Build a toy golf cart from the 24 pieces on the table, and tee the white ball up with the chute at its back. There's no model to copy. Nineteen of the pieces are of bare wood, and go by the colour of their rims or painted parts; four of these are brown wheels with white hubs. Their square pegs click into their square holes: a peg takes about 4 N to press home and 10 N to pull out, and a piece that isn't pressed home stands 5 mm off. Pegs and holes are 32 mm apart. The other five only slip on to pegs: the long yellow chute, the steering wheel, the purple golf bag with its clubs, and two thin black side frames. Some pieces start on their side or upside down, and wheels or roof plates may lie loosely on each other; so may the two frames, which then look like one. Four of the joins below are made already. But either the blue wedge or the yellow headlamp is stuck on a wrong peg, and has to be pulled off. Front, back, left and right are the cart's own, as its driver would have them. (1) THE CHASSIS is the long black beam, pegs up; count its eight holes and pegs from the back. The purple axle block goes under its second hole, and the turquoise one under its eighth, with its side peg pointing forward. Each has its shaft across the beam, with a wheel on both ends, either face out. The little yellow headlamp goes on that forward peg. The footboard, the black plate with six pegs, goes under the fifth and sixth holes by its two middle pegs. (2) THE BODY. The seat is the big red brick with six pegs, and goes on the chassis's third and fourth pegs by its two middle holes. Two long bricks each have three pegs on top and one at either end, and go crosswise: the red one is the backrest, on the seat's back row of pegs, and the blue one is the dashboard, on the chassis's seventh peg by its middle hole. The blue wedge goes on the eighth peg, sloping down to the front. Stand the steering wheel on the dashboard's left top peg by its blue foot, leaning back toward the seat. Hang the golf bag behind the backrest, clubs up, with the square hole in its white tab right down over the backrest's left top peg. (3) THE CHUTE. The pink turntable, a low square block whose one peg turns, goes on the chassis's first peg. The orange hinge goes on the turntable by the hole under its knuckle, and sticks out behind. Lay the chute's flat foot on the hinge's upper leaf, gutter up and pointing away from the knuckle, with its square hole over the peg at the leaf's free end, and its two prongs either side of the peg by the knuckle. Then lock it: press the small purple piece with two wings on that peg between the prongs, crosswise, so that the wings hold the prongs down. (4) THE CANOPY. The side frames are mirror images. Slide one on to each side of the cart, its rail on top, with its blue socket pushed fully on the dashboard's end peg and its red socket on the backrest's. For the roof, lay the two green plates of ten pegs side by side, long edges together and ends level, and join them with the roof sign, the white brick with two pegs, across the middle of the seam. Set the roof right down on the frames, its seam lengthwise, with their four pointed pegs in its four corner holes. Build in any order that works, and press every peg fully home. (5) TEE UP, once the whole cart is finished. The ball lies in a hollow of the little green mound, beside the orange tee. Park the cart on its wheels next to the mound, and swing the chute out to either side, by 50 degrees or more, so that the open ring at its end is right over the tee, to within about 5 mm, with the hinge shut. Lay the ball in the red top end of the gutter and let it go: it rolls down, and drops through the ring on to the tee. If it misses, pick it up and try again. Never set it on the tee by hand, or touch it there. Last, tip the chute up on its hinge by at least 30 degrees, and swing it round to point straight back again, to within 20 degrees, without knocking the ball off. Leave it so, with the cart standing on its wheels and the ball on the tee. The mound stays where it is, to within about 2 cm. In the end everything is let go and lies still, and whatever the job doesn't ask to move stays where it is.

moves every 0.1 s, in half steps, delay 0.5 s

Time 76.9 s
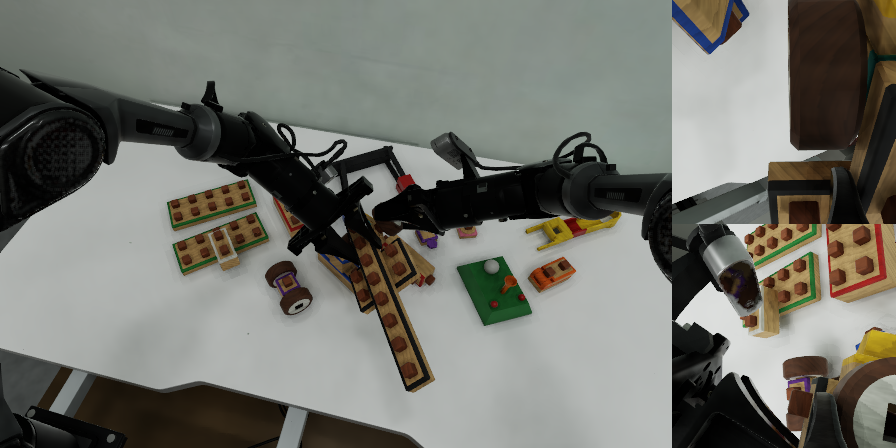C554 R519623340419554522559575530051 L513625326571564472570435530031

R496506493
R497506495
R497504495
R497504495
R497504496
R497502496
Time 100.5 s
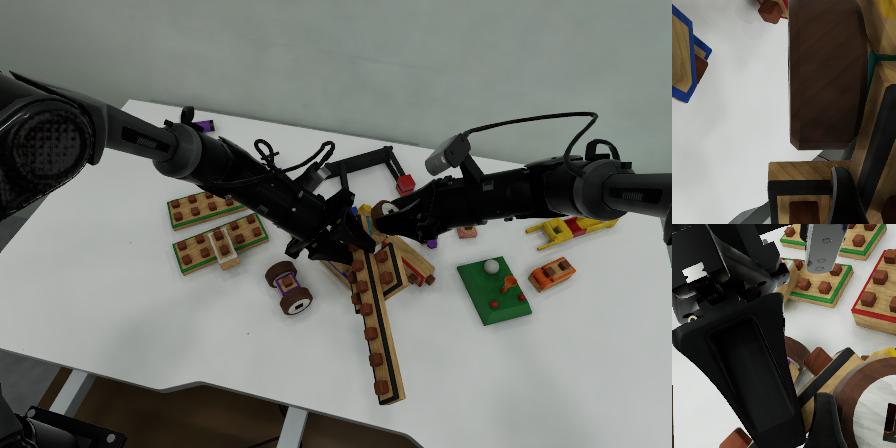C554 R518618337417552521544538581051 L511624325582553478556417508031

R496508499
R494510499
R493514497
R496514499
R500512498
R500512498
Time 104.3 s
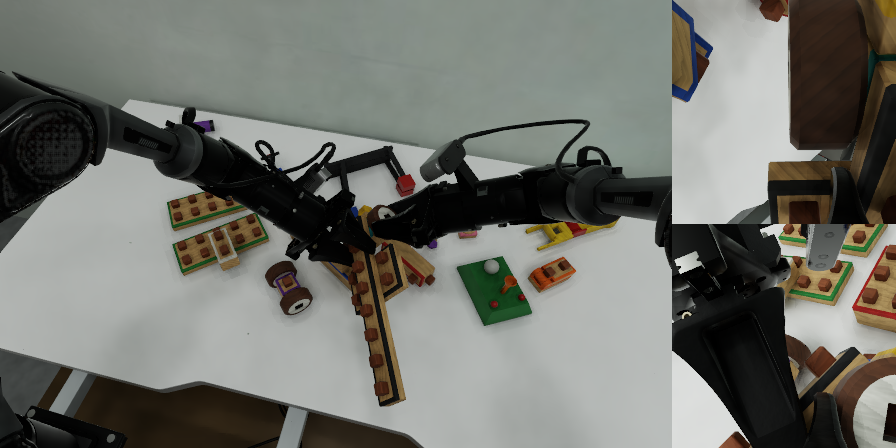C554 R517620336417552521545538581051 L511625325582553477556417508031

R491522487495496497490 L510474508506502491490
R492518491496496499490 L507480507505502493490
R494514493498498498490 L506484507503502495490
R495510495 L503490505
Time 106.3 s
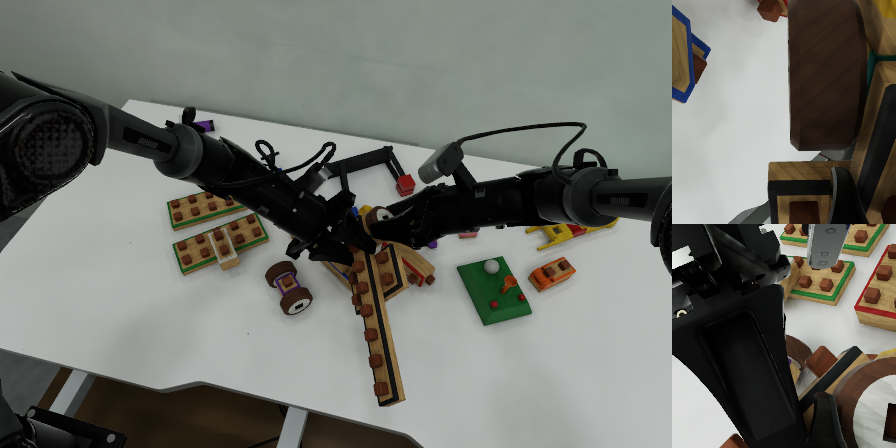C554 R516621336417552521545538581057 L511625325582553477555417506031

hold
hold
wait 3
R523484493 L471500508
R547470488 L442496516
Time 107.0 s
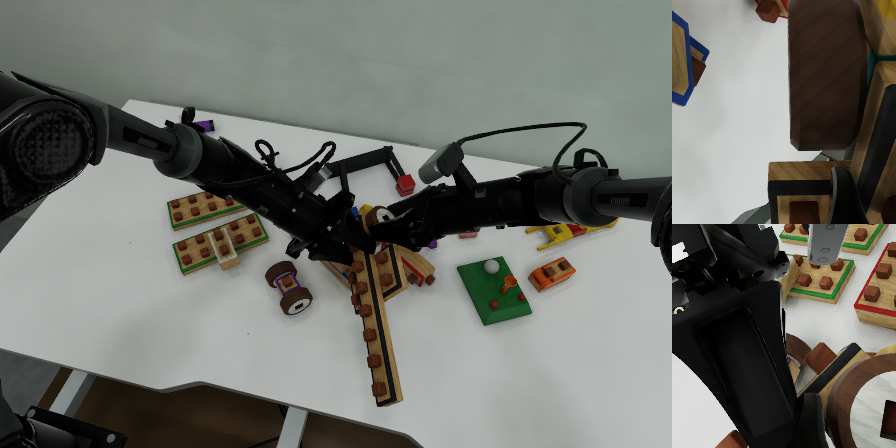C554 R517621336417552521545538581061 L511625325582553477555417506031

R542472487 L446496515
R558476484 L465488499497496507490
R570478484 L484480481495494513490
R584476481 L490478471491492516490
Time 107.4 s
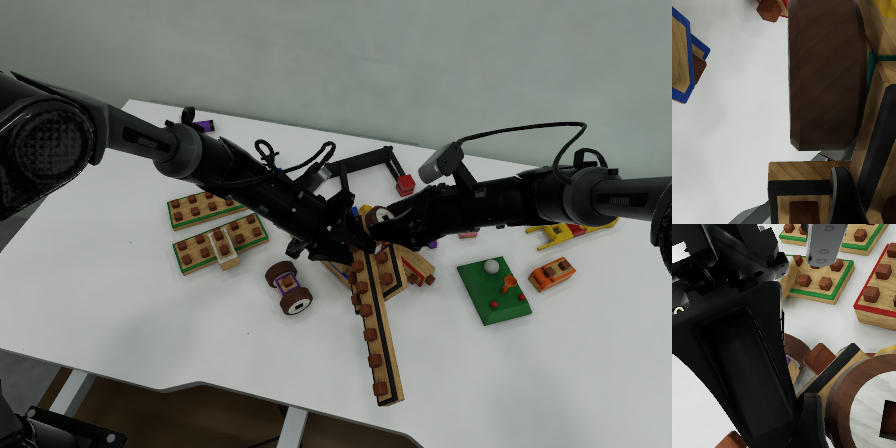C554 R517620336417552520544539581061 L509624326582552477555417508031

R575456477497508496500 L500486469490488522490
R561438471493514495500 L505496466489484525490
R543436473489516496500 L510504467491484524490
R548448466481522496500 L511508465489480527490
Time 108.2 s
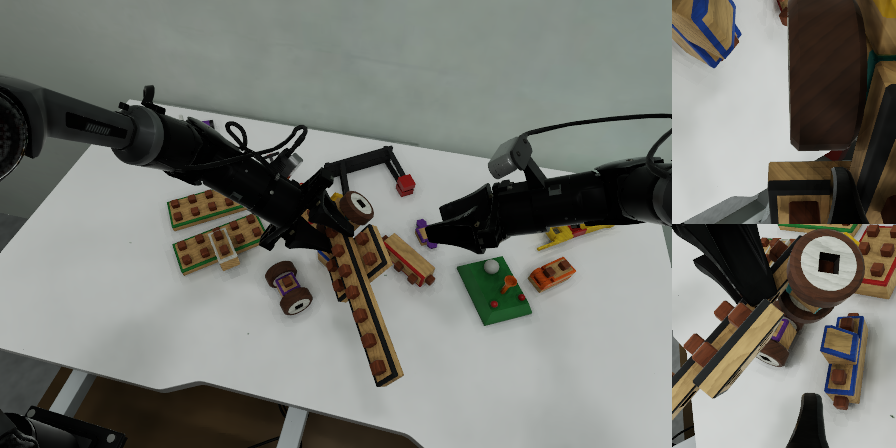C554 R536609329419555521549542577061 L504619326578562487563427526031

R568484451471536490500 L510516469488476531490
R573488448469538488500 L510516469490476531490
R573494446469538488500 L509514476491476528490
R571498447469538490500 L512512481493478526490
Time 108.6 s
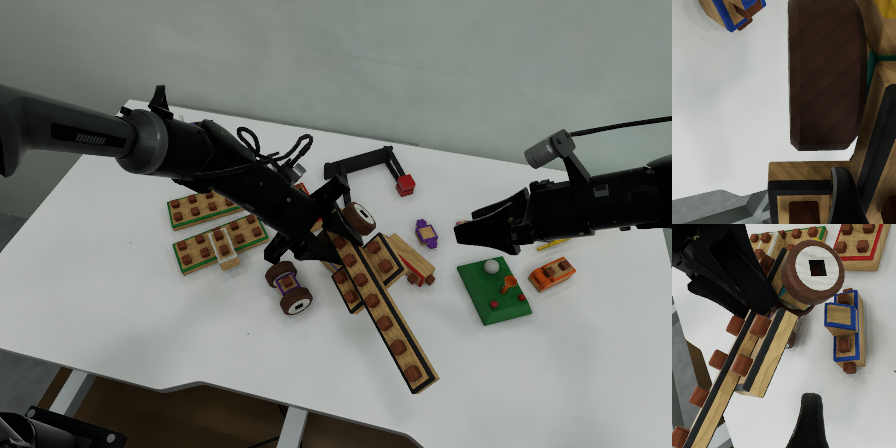C554 R543605323423560523557548566061 L506619322572569491567436538031

R569508447469536490500 L513510483495478526490
R568516445469536490500 L513512485497478525490
R545514462480526494500 L513514485497478525490
R525506481491514496500 L514518487497478525490
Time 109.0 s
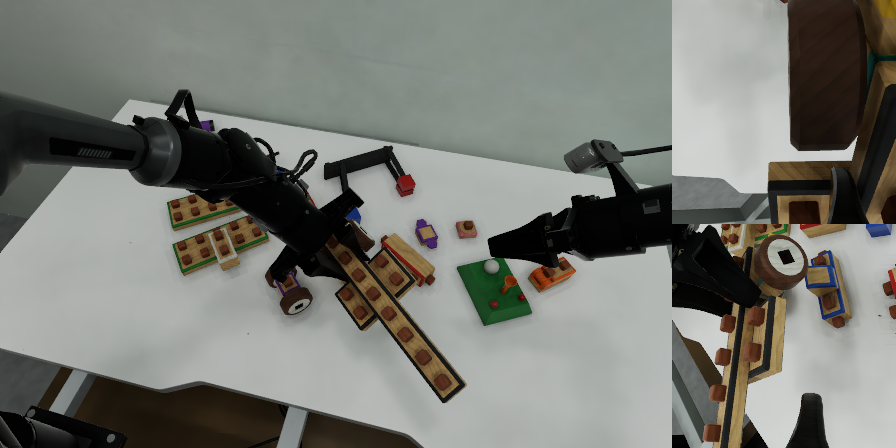C554 R553603314432569525571555545061 L507621317560579493569452554031

R509498496500508498500 L513524485495476526490
R506496501 L514530481493476528490
R504496501 L516536476492474530490
R504496501 L515540472490474531490
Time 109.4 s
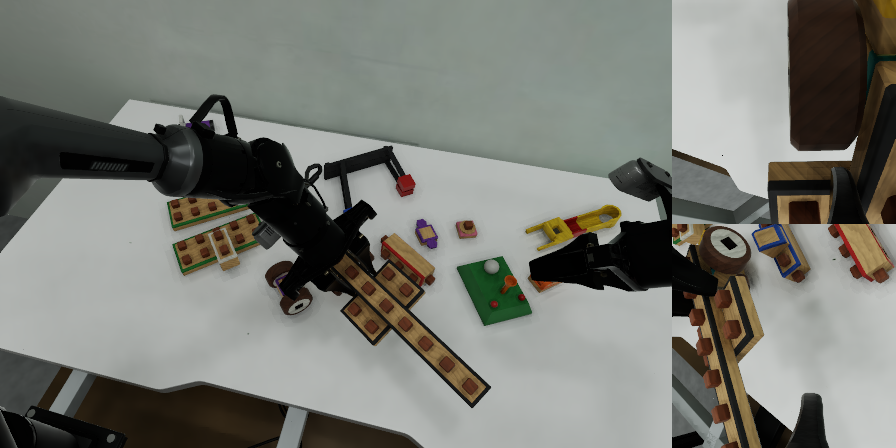C554 R564605305440576523580556521061 L510623312548587494566468568031

R505496503 L515554472488472533490
R505498505 L515564472488474533490
R503500505 L511550482495484524490
L506548489499492515490
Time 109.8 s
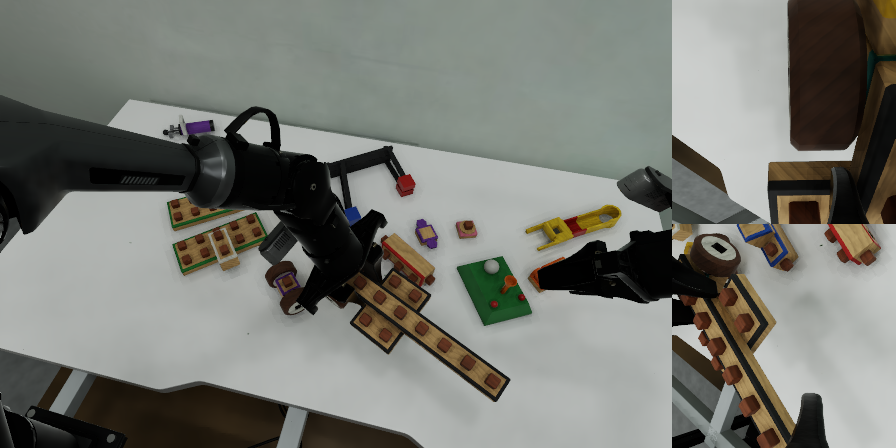C554 R564605304440577523580556520061 L512627309535593495558482580031

L503546495502500508490
L506546499
L508542498504504501490
L511534502506504499490
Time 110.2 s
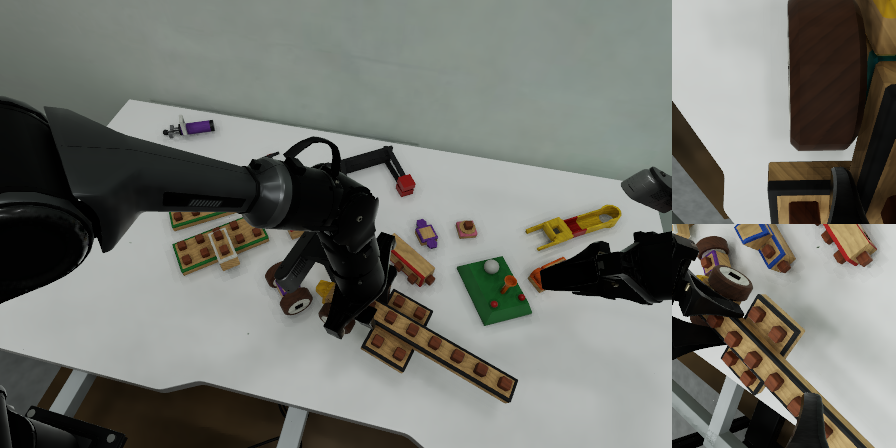C554 R565605305441577525581555519061 L514635305521597492546498589031

L510528500506504499490
L508526498506504499490
L510524498
L508524498504502499490
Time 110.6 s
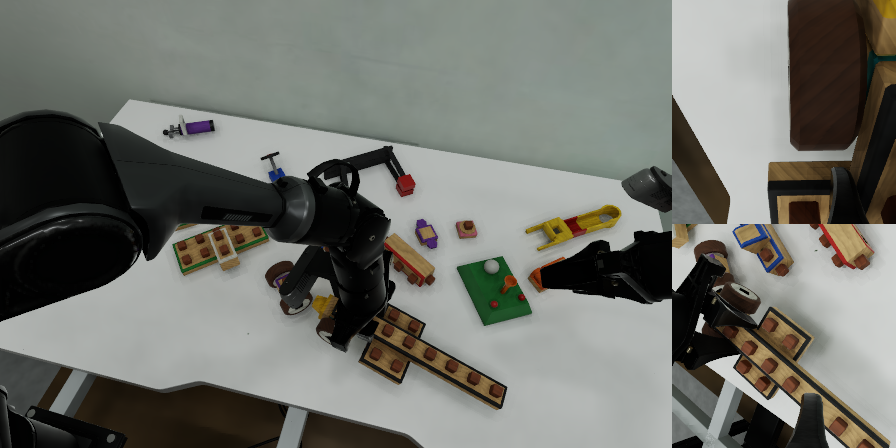C554 R565605305441577525581556519061 L513642304517598490544502590031

L507524496
L507520496
L508512498504504499490
L508508498506504499490
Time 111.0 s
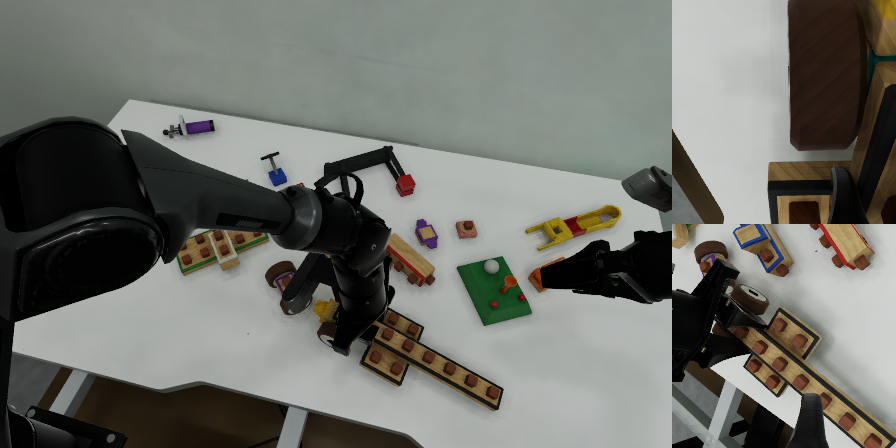C554 R565605305441577525581556519061 L514644304517598491544501590031

L510506498506504499490
L510506498506506499490
L508506498506506499490
L504506501504506499490
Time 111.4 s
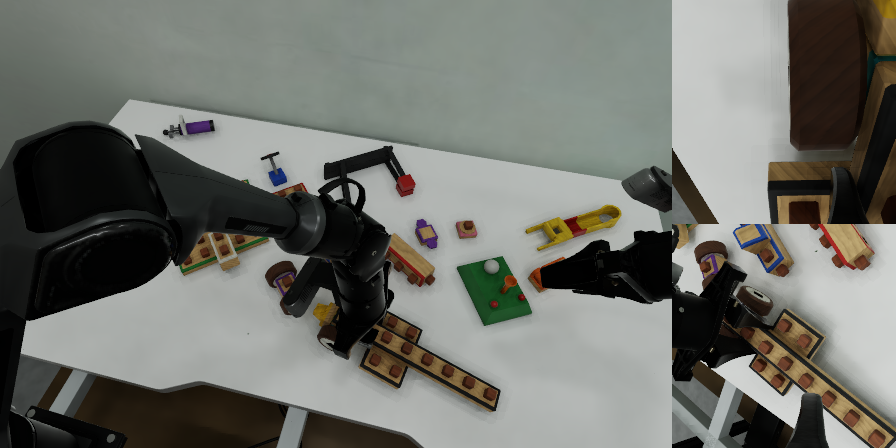C554 R565605305441577525581556519061 L513647304516598490543502590031

L502504502
hold
hold
hold
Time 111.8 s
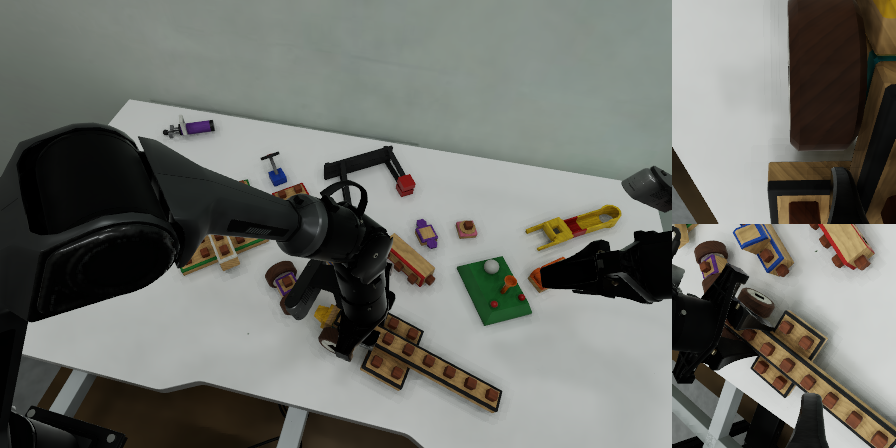C554 R565605305441577525581556519061 L514647303516598491543502590031

hold
hold
L500504500
L500508500
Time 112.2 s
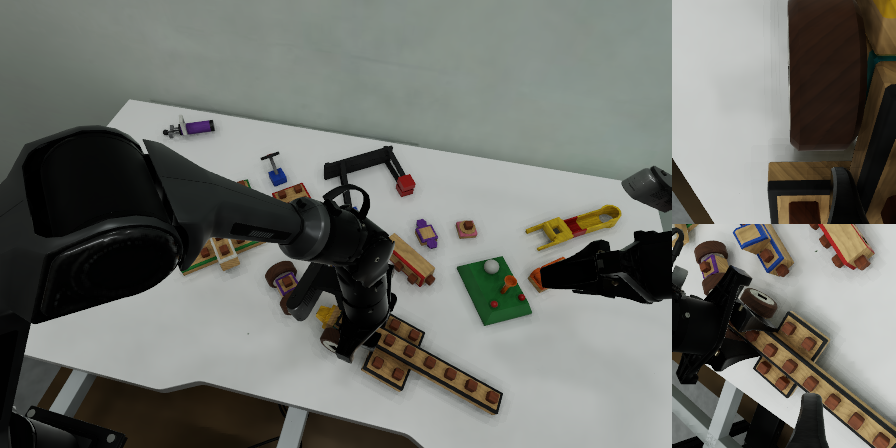C554 R565605305441577525581556519061 L514648304516598491544501590031

L502512500
L502514498502502500490
L502508498
L500504498
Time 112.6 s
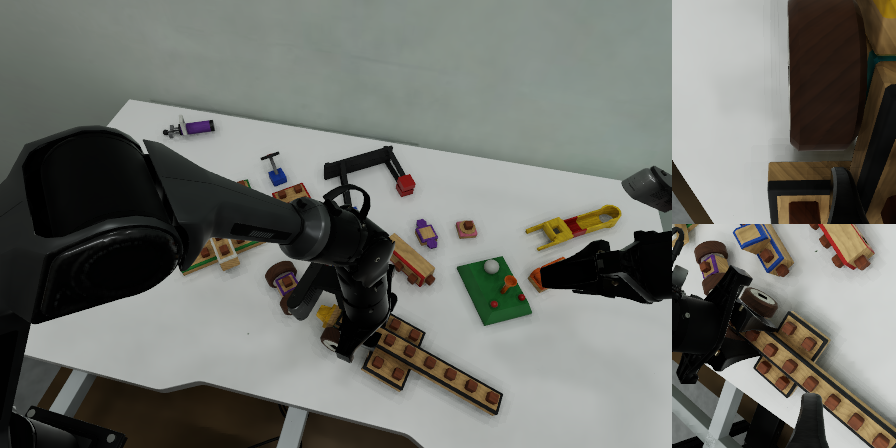C554 R565605305441577525581556519061 L515648304516598491544500590031

L498502498
L496502499
L495502497
L495504497
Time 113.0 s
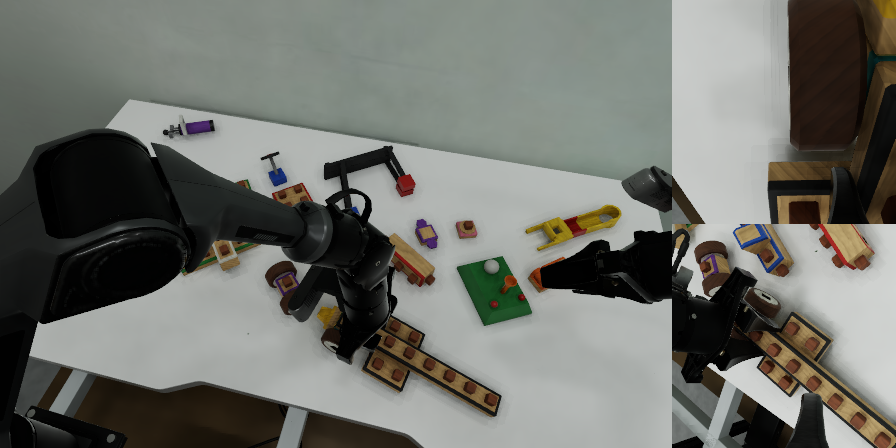C554 R565605305441577525581556519061 L515649304517598492545499589031

L495504497
L496502499
L496502499
L495502497
L496502499
L496502499
L498502498
L498502498498500500514
L498502498498500500511
L498502498498500500508
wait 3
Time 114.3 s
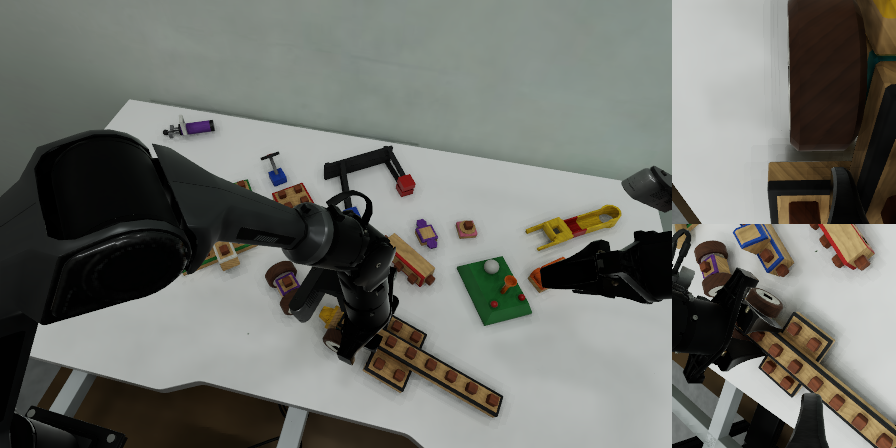C554 R565605305441577525581556519061 L515649304517598492546499589037

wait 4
L496472503500498500505
L491444504500500500505
L469430517503510504500
L447426531506520507500
L427452542508530511500
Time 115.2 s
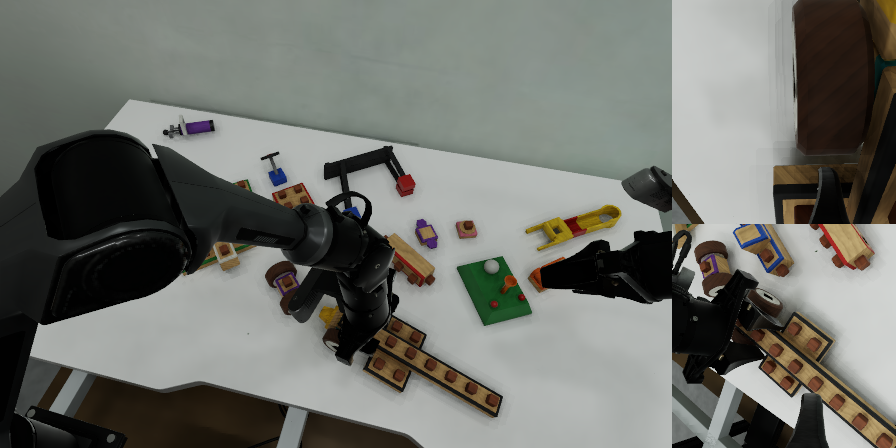C554 R565605305441577525581556519061 L515649303517598492546499589042

L415474546509536514500
L432490534509530513500
L432496534509532513500
L426498540508534511500
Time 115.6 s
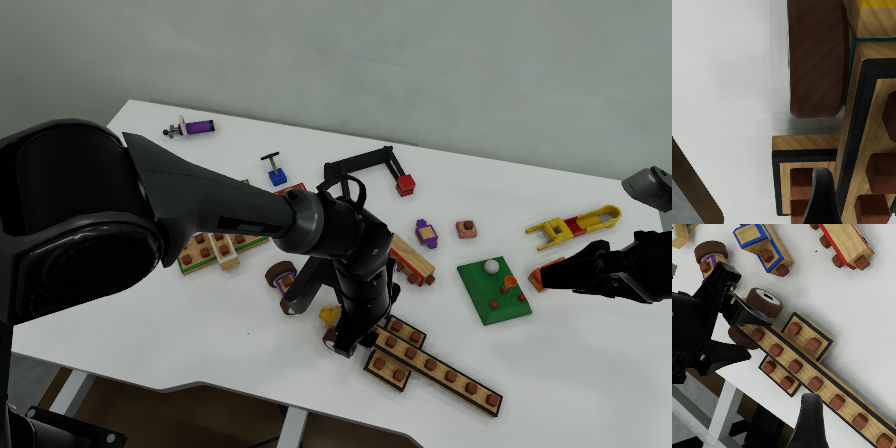C554 R565605305441577525581556519061 L513640306517598492549498587045

L439498533508530511500
L436504536508530511500
L436506536508530511500
L439506533508532511500
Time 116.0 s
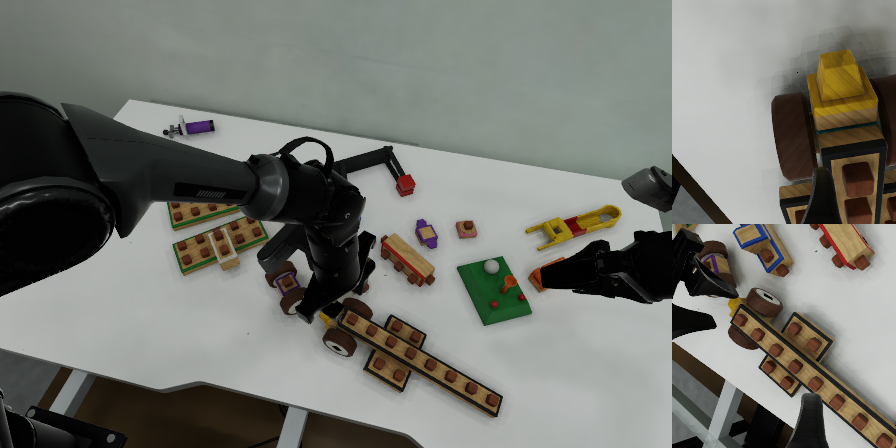C554 R565605305441577525581556519061 L501638313511599494564498577045

L449512531507526507500
L462514526507520505500
L471516520507516505500
L477516517505512505500
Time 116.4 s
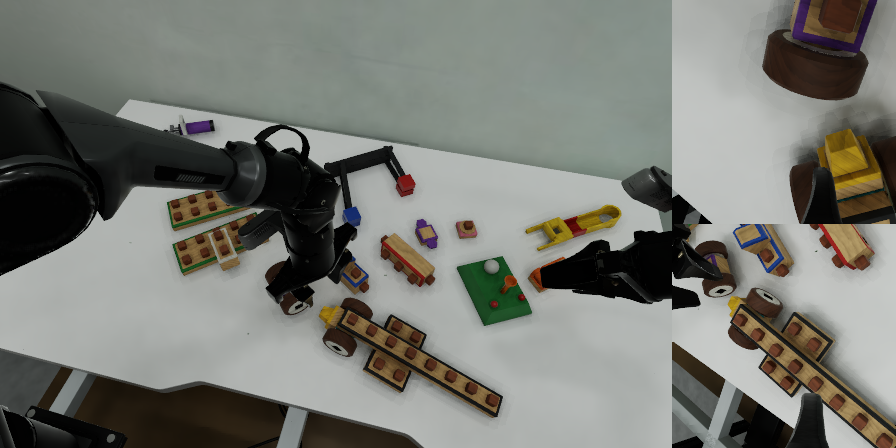C554 R565605305441577525581556519061 L492639318506600496574499567045

L478516513505510505500
L480516510503510504500
L479516508503510504500
L479516508503510504500
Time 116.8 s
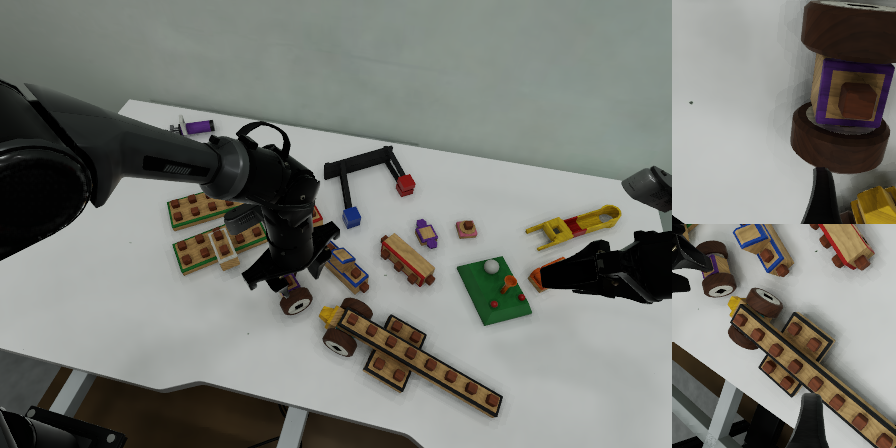C554 R565605305441577525581556519061 L486641322503600498581499558045

L479516508503508504500
L485512507503506504500
L489508504501506504500
L492506502
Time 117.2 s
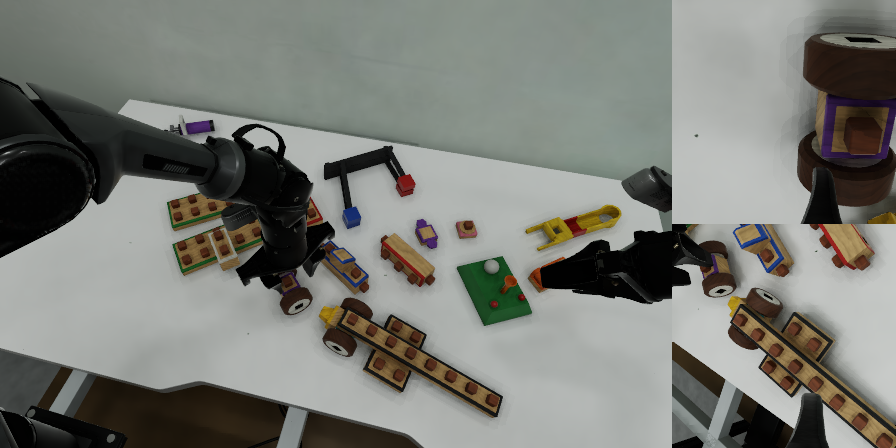C554 R565605305441577525581556519061 L483643324502600499584499554045

L492504502
L494502501
L495502503
L494502501
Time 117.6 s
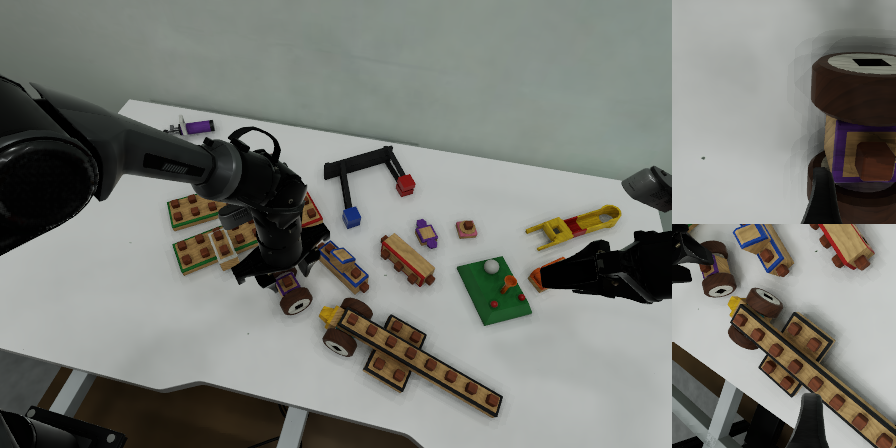C554 R565605305441577525581556519061 L482644325502600500585499553045

L496502501
hold
hold
hold
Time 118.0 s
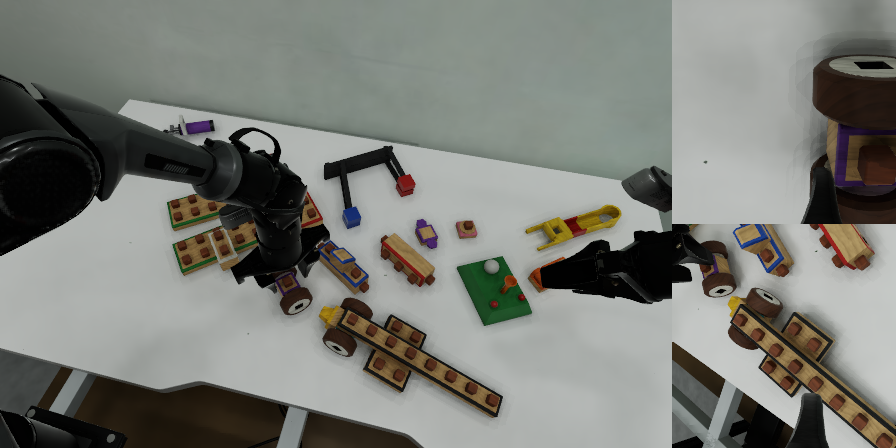C554 R565605305441577525581556519061 L481645325501600500586499551045

L500516500
L500528500500498500500
L502534502
L502530502
